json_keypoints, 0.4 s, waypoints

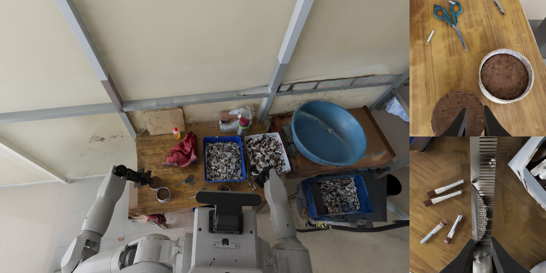R 448 -259 37, 6 8 -99, 74 -68 -1, 15. L 394 382 123, 0 -68 -74, -100 0 0, 15. Camera -17 54 1432, 49 2 -87, 5 -100 0
{"right": {"points": [441.0, -268.8, 156.1, 435.7, -247.2, 36.9, 461.2, -270.6, 36.6]}, "left": {"points": [394.1, 463.5, 211.3, 376.4, 382.5, 122.7, 411.8, 382.4, 122.8]}}

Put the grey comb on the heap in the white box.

{"right": {"points": [442.3, -299.0, 226.2, 454.1, -263.8, 111.7, 470.6, -275.2, 111.6]}, "left": {"points": [395.9, 464.4, 213.1, 377.8, 383.7, 124.2, 414.4, 383.6, 124.4]}}
